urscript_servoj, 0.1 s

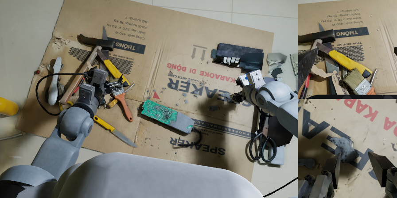R joints -15 34 -64 81 73 -33 4, 433 -311 55, 23 13 -96, 49 -87 0, 43. L joints 92 -70 -25 -114 -16 28 -5, 415 212 201, 79 -12 -60, -16 -99 -2, 101. Camera 106 16 1176, 22 3 -97, 15 -99 0
servoj([-0.2571, 0.5946, -1.1125, 1.4133, 1.2736, -0.5688, 0.0695]) # right
rq_move(146) # right
servoj([1.6090, -1.2184, -0.4377, -1.9959, -0.2792, 0.4869, -0.0793]) # left
rq_move(0) # left

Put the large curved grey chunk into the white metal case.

servoj([-0.2578, 0.6327, -1.1446, 1.3774, 1.2388, -0.5415, 0.0455]) # right
rq_move(145) # right
